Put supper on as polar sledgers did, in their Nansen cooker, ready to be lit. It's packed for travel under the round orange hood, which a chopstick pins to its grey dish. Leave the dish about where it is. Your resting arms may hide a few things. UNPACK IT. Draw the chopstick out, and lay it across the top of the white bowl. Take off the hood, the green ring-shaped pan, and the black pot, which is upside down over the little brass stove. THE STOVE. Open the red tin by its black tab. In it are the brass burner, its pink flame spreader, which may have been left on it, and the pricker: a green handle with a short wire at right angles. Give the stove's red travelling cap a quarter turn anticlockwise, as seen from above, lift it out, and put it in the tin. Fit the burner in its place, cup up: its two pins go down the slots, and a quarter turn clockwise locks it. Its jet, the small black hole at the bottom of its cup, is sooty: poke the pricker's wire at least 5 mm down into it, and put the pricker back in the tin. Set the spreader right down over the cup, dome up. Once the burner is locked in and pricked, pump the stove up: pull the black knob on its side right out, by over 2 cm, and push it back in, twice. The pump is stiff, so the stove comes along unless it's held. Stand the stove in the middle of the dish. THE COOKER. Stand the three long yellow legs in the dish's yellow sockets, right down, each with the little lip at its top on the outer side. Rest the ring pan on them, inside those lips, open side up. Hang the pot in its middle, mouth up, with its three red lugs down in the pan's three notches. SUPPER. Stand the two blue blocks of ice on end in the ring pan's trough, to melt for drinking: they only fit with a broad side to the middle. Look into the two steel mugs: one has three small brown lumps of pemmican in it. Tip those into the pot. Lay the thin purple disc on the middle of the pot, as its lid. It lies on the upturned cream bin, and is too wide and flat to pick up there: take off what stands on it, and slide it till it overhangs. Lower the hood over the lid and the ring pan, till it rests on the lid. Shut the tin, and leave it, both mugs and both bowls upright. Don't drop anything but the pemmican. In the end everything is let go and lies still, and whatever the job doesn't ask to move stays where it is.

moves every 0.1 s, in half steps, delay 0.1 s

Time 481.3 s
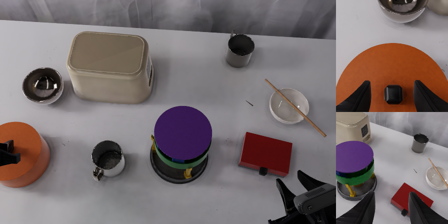C564 R556662295471552580593495536036 L391712332507574567599500490045

hold
hold
hold
L500520504500502500500
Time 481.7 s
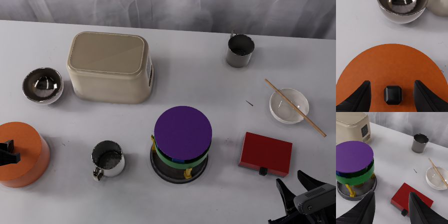C564 R556662295471552580593495536036 L391712332507574567600499490045

L502536506500504500500
L502538504
L500538500
L498536498
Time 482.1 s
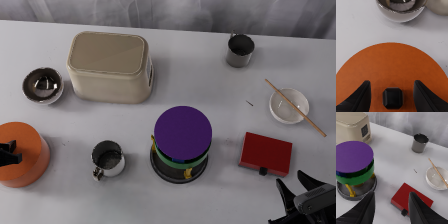C564 R556662295471552580593495536036 L391717333509573568599498489045

L498536496
L500530496
L502520496
L502512496
